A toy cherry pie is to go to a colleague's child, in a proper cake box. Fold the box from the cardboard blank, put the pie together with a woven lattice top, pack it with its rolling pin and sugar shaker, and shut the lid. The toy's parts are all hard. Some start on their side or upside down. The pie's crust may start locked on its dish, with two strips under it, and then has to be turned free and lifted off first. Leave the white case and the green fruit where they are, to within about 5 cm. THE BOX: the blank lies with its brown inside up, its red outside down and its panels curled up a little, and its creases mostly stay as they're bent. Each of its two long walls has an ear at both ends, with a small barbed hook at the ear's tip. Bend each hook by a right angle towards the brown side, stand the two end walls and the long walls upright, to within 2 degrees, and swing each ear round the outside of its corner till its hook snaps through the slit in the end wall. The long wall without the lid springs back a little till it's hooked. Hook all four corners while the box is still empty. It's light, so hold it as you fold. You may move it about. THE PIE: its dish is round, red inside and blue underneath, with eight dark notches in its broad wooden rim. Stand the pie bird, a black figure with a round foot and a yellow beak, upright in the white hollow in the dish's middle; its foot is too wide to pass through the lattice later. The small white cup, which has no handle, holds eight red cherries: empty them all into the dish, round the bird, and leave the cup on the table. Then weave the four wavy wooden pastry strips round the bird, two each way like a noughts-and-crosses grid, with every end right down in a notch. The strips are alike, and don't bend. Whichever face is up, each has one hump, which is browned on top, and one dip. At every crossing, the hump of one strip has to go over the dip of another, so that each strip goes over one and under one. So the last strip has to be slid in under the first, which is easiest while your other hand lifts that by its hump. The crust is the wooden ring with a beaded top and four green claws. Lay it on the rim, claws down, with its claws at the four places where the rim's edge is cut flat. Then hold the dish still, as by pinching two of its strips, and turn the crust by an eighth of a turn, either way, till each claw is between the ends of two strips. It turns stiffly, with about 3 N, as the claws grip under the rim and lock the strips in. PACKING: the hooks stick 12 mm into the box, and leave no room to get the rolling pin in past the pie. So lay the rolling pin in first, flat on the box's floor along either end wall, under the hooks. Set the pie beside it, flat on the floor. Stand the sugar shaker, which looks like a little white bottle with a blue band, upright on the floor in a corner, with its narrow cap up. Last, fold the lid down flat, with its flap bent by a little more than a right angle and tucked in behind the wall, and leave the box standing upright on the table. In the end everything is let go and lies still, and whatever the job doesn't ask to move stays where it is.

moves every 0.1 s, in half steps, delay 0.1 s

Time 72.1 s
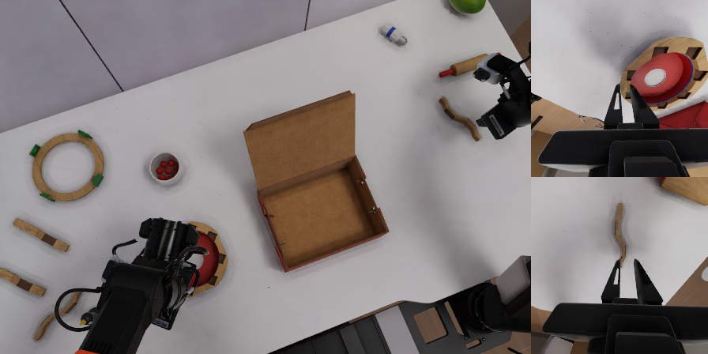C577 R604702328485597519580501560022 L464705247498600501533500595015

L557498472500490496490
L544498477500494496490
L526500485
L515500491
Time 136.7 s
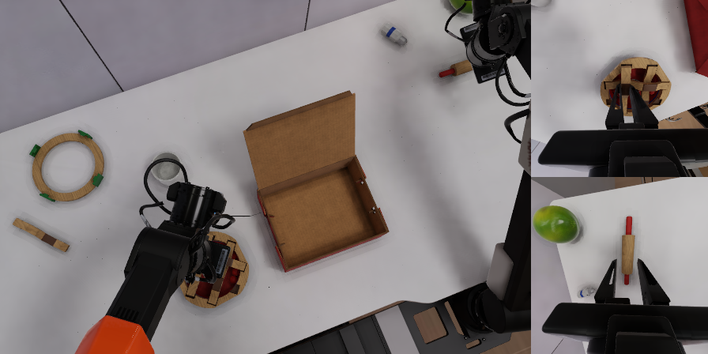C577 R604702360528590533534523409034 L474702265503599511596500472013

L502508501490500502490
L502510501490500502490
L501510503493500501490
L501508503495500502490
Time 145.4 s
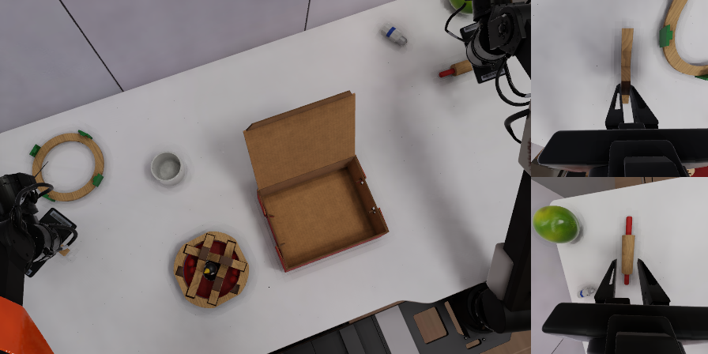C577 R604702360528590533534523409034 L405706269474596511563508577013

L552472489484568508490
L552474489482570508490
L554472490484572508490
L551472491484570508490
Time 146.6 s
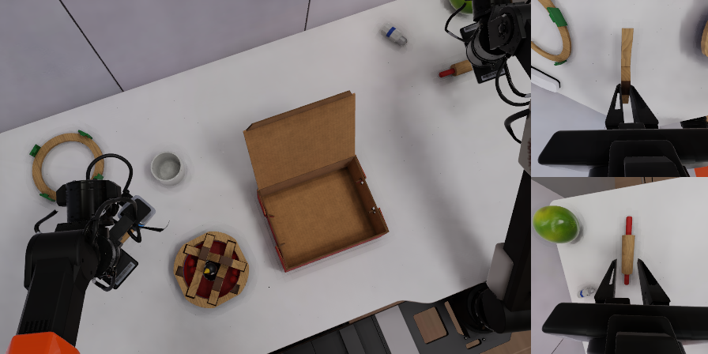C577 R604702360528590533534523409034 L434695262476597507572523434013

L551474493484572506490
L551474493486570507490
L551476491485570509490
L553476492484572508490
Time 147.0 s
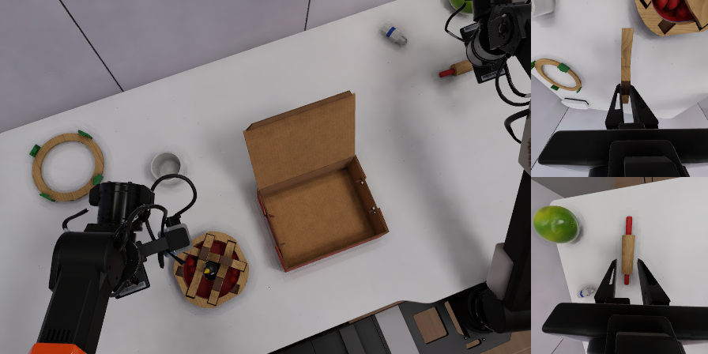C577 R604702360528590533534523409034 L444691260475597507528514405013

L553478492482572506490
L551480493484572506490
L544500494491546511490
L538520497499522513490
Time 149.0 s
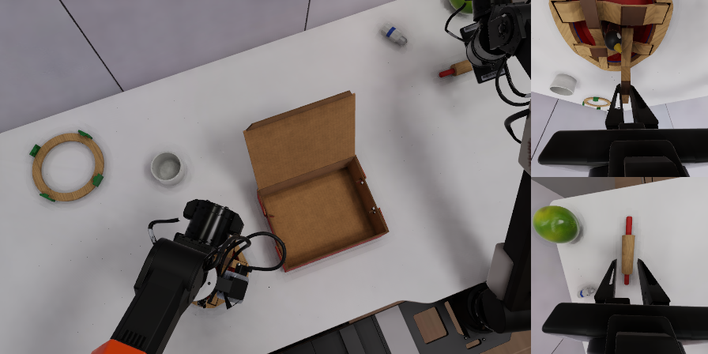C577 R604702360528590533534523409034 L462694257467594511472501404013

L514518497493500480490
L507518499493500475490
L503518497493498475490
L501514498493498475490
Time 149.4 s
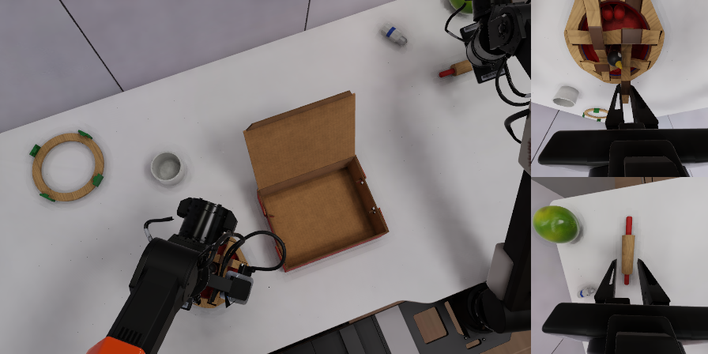C577 R604702360528590533534523409034 L466698256481598507471501404013

L501514498493498475490
L498514499491498475490
L498514499491498475490
L497514501492498477490
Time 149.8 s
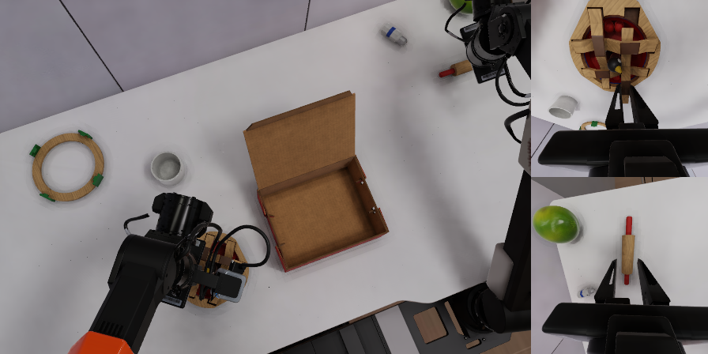C577 R604702360528590533534523409034 L467700256500600502472502404013

L498516499492498477490
L498512499494498482490
L494510500496498490490
L498506499498500495490
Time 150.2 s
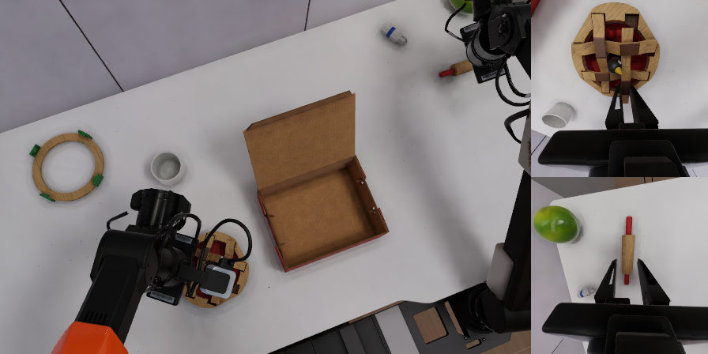C577 R604702360528590533534523409034 L468701256513599498472502404013

L498504499
hold
hold
hold
hold
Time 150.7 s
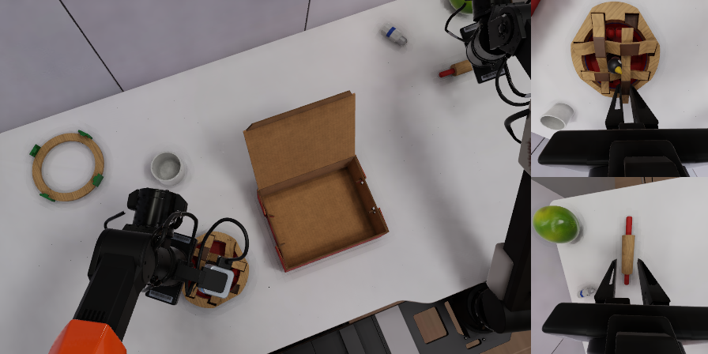C577 R604702360528590533534523409034 L468702256514599497472501404013

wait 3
L503504497498500499490
L509508495497502497490
L509508495
L503508497
L499502493
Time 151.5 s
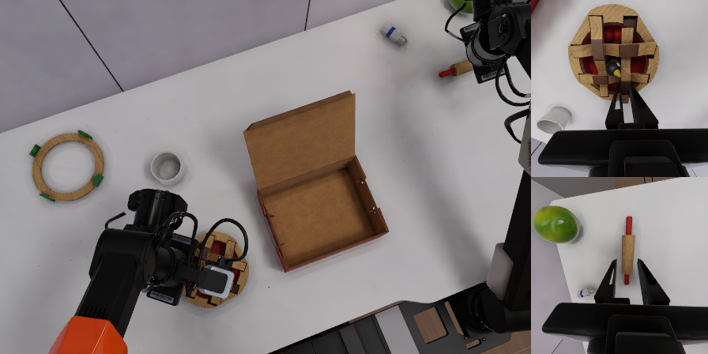C577 R604702360528590533534523409034 L468703255516599496472501404013

L496498490
L501496492
L504498495
L512498496
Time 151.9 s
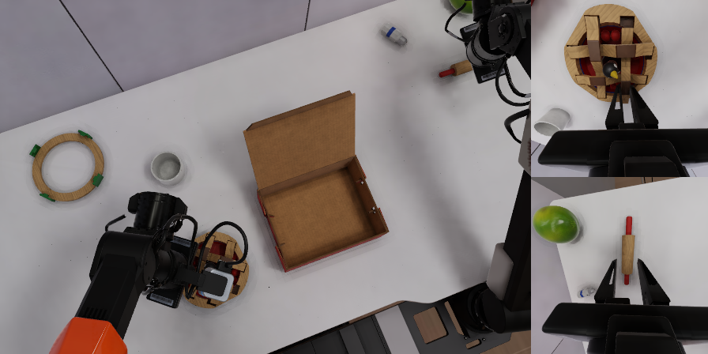C577 R604702360528590533534523409034 L468704254516599495472500404013

L517498496
L512498496
L505498498
hold
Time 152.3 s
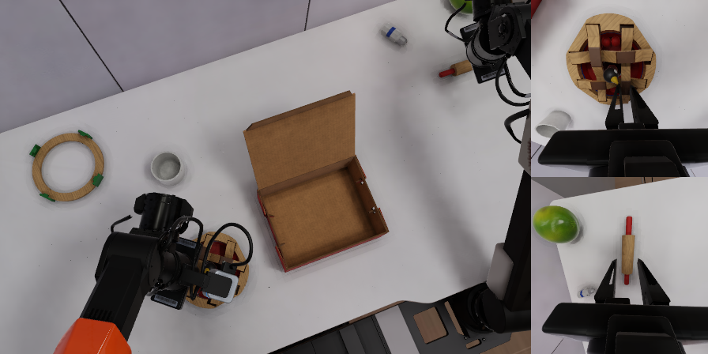C577 R604702360528590533534523409034 L470704253516599495471500404013

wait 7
L502498501
L503496503
L500500504499502497490
L498504504498500495490
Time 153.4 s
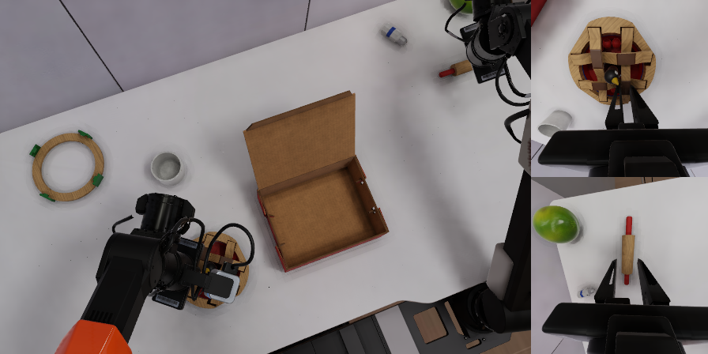C577 R604702360528590533534523409034 L470703254516599496471501404013

L497506501498500495490
L495508502496500494490
L497508501497500492490
L495508502498498495490
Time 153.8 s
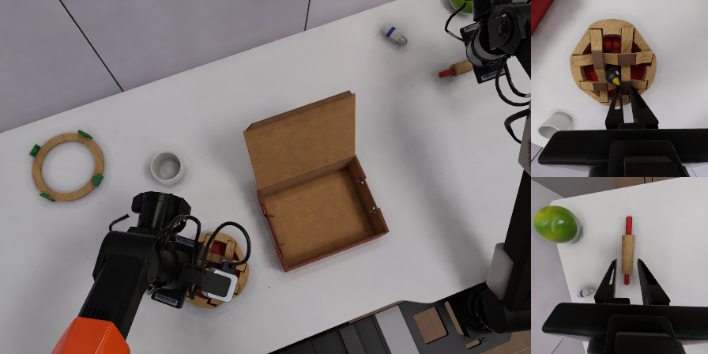C577 R604702360528590533534523409034 L471703254520598495471501404013

L495504502
L495502502
L497502501499500497514
L497502501499500497507
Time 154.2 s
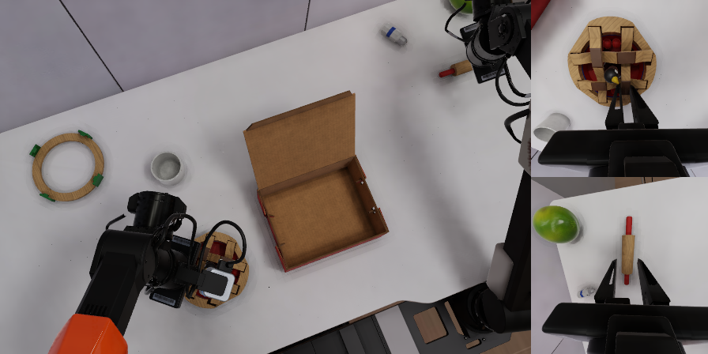C577 R604702360528590533534523409034 L470704254522597494471500404014

hold
hold
hold
hold
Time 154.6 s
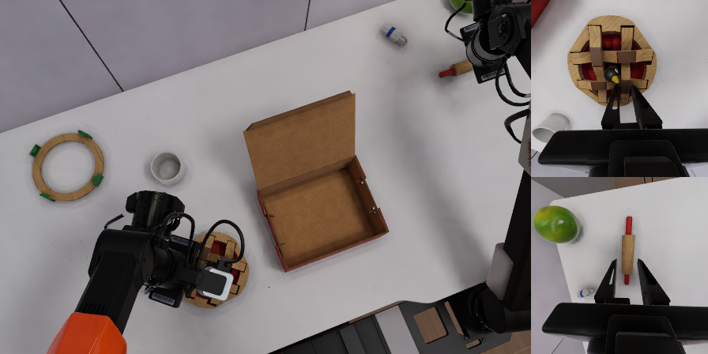C577 R604702360528590533534523409034 L470704254523597494471500404020

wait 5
L498484499
L494470500
L499468487502500501480
L505476472502500501480
L531484467502500501493
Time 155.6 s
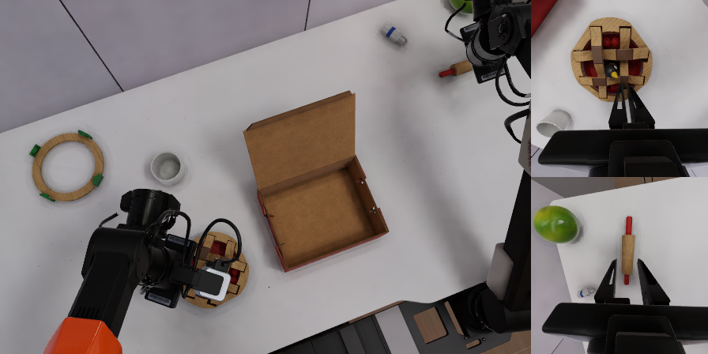C577 R604702360528590533534523409034 L469701253523597493471500404003

L555490471
L571494476
L575496477
L552510485
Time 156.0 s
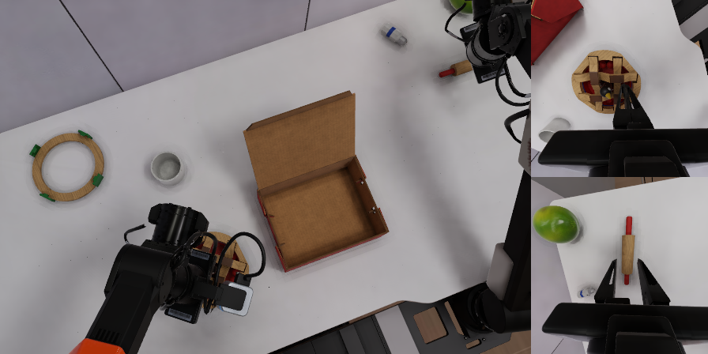C577 R604702360528590533534523409034 L479699248523597493473499404000

L527520492
L508520497
L503516499
L498508499
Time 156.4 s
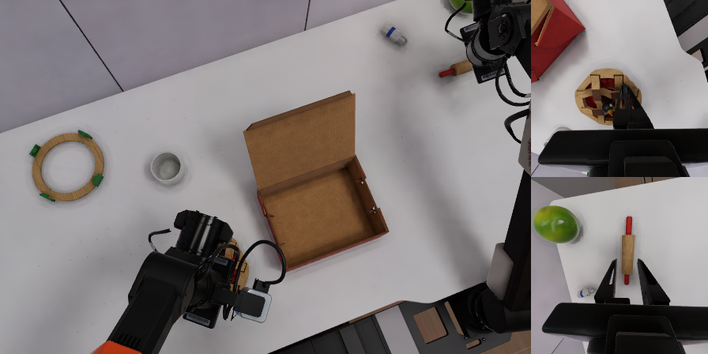C577 R604702360528590533534523409034 L484702247523597494471501404000

L494504500
L491500501
L491500501
L491500501
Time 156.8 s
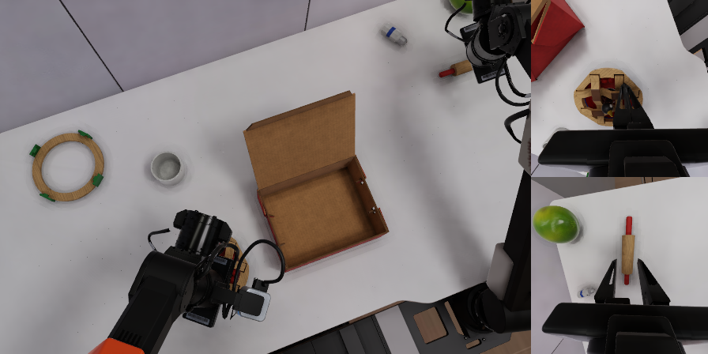C577 R604702360528590533534523409034 L484703247523597494471501404000

L493500501
L495500502
L495500502
hold
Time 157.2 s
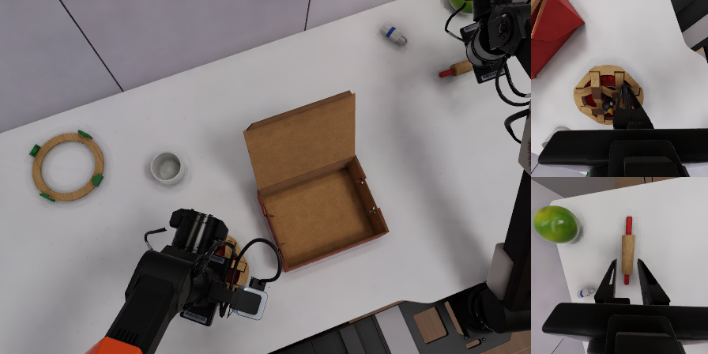C577 R604702360528590533534523409034 L483703247523597494472501404000

hold
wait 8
L498500499
L496502500
hold
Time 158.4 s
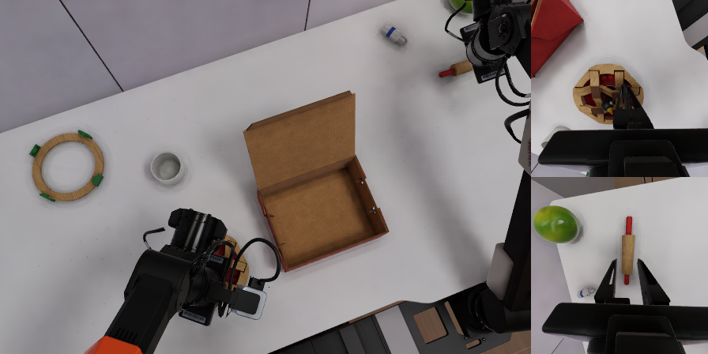C577 R604702360528590533534523409034 L482703247523597494471501404000

hold
hold
hold
L503496499
L508490497
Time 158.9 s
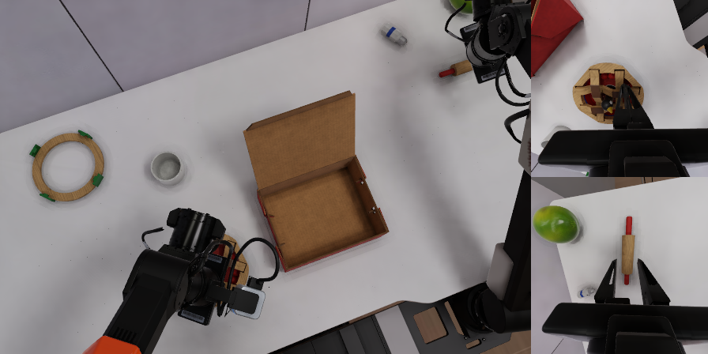C577 R604702360528590533534523409034 L482703248523597494472501404000

L510488498
L511486500
L509490499
L506494500
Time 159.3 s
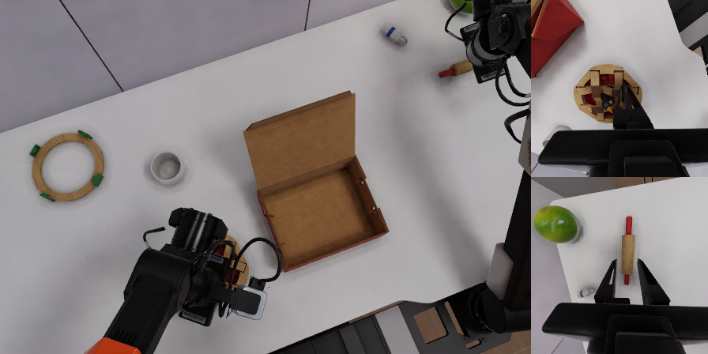C577 R604702360528590533534523409034 L483702247522597493471500404000

L504498500
L504498500
L504498500
L504498500
hold
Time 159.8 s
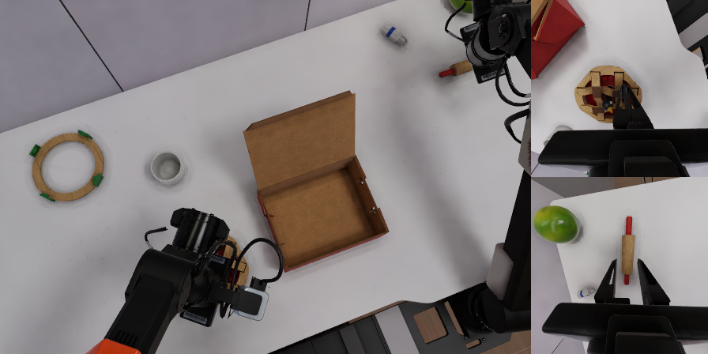C577 R604702360528590533534523409034 L483701247522597493471500404000

hold
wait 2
R494514500
R490528498500498500500
R499540502
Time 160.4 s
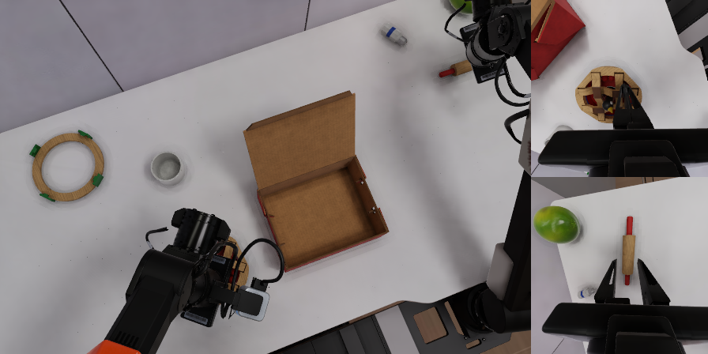C577 R604703361528590533533524409034 L483701247522597494471500404000

R507544505
R508534508
R507528503
R503514503498498499466
